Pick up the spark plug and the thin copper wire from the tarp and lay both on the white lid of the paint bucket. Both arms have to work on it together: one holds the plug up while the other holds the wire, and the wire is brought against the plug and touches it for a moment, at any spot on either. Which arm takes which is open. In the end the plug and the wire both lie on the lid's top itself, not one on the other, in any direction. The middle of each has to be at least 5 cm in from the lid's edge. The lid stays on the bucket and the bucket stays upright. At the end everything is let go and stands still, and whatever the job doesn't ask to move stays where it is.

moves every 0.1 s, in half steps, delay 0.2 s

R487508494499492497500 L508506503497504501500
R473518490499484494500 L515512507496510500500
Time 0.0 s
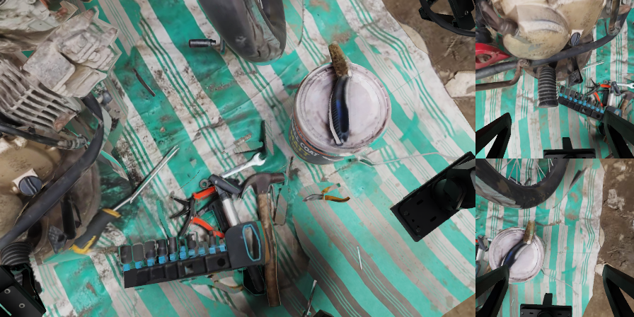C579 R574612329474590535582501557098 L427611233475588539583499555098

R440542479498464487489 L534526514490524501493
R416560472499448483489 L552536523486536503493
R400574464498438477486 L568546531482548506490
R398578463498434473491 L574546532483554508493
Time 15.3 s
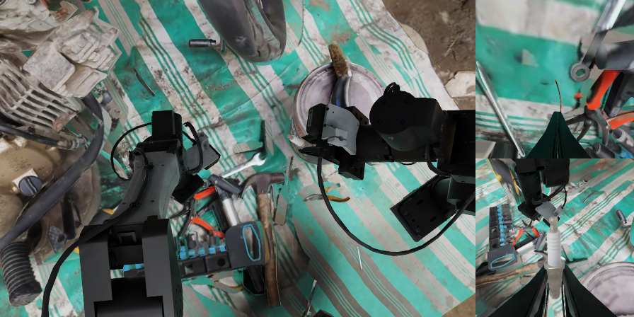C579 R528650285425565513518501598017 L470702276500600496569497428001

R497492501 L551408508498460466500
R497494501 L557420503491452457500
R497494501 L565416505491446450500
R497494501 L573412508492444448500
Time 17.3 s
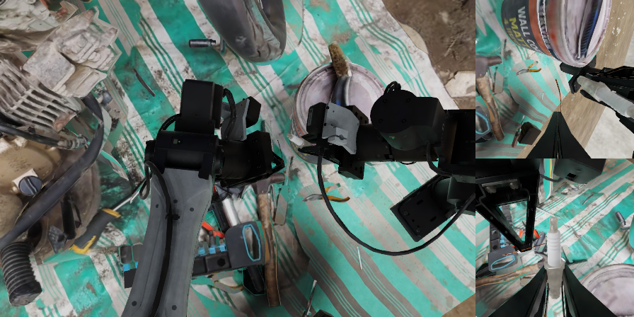C579 R528649285425564514518501598017 L519652278573568507567427513001

L498468499507500497500
L498468499508500498500
L498468499508500498500
L498468499508500498500
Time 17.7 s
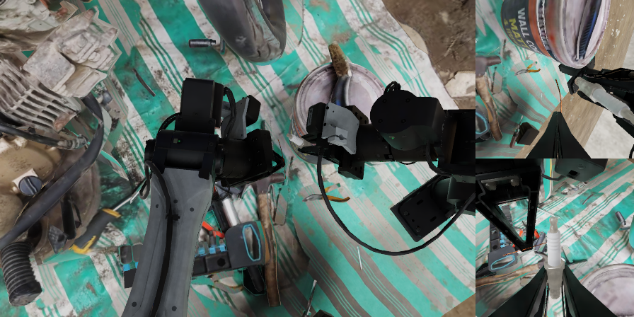C579 R528649285425564514518501598017 L519651278573568507566427514001

L498468499508500498500
L498470499508500498500
L498474499506500499500
L500484500
L500492500
L498492499
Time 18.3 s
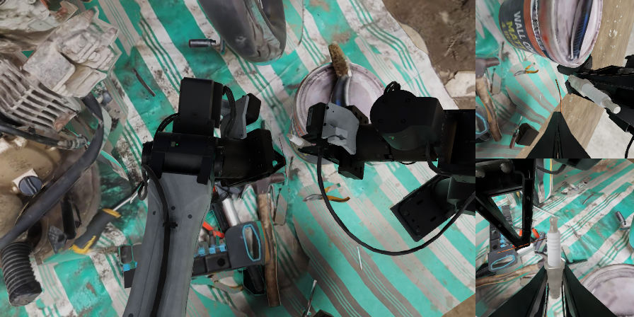C579 R528649285425564514518501598017 L519649278573567509566426512001

L498492499
L500492500
L499492502
L499492502
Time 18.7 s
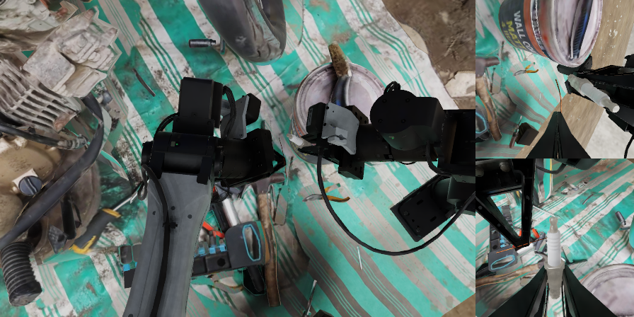C579 R528649285425564514518501598017 L519648278573567509566426512001

L500494500
L498494499
L498496499
L498496499
L498496499
L498496499
L498496499
L500490500
L502484501
L502482504
L507480504
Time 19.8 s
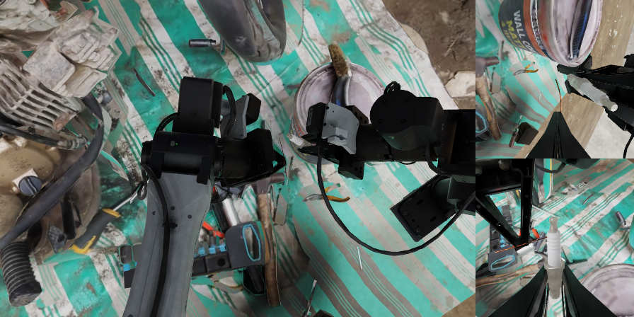C579 R528649285425564514518501598017 L519648278573567509566426513001

L508482503
L508486503
L512486500
L514488500
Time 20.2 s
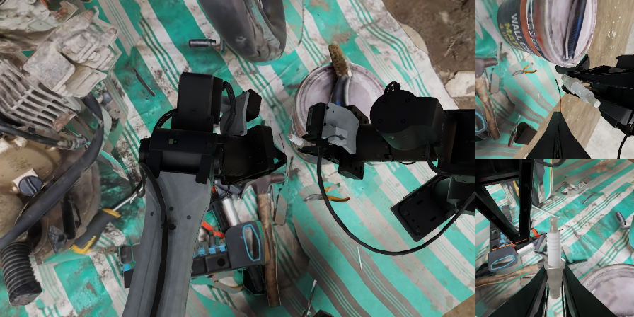C579 R528649285425564514518501598017 L520645278574567510566426512001

L519486500
L518486502
L516488501
L516490501
